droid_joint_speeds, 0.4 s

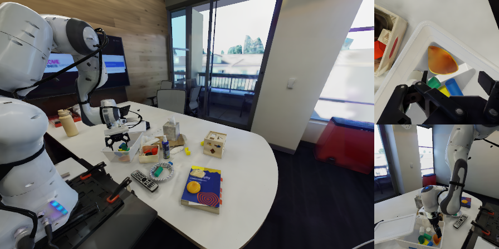R joints 18 38 10 -130 -28 158 -9, 404 246 99, -8 -11 -99, -87 49 1, 86. Camera -7 -537 643, 78 45 -43, 50 -87 -1

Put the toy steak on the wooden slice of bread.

[0.02, 0.06, -0.02, 0.03, 0.00, 0.04, 0.01, 0.01]
